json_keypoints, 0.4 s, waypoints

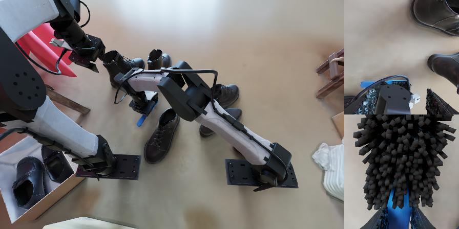R 274 183 45, 0 0 -100, -38 -93 0, 23. L 338 319 302, 22 5 -97, 93 -32 20, 49. Camera -73 9 705, 46 6 -89, 5 -100 -4
{"right": {"points": [273.9, 183.5, 165.4, 281.6, 202.9, 45.3, 265.5, 163.4, 45.5]}, "left": {"points": [310.7, 313.6, 418.4, 369.8, 308.4, 308.5, 305.3, 330.3, 294.8]}}

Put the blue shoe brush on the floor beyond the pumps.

{"right": {"points": [273.9, 187.6, 189.5, 276.2, 195.9, 69.4, 268.8, 177.3, 69.6]}, "left": {"points": [408.9, 237.1, 444.6, 465.8, 225.0, 334.0, 397.8, 233.8, 320.2]}}
